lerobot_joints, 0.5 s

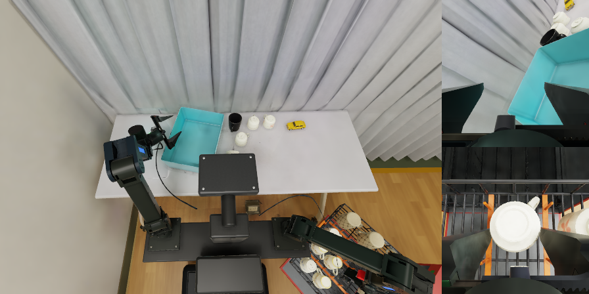R joints -120 158 73 24 11 -163, -251 -639 -116, -38 -35 -86, -65 76 -2, 64. L joints 17 117 48 48 63 -110, 449 231 205, 69 -71 -16, -53 -34 -78, 84. Camera -84 23 993, 47 0 -88, 0 -100 0
{"right_j1.pos": -120.0, "right_j2.pos": 157.9, "right_j3.pos": 72.7, "right_j4.pos": 24.3, "right_j5.pos": 10.5, "right_j6.pos": -163.3, "right_grip.pos": 76, "left_j1.pos": 17.0, "left_j2.pos": 117.5, "left_j3.pos": 48.4, "left_j4.pos": 47.7, "left_j5.pos": 63.0, "left_j6.pos": -109.8, "left_grip.pos": 100}

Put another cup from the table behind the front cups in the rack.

{"right_j1.pos": -120.0, "right_j2.pos": 159.5, "right_j3.pos": 73.7, "right_j4.pos": 23.6, "right_j5.pos": 11.8, "right_j6.pos": -163.3, "right_grip.pos": 28, "left_j1.pos": 17.0, "left_j2.pos": 117.5, "left_j3.pos": 48.4, "left_j4.pos": 47.7, "left_j5.pos": 63.0, "left_j6.pos": -109.8, "left_grip.pos": 100}
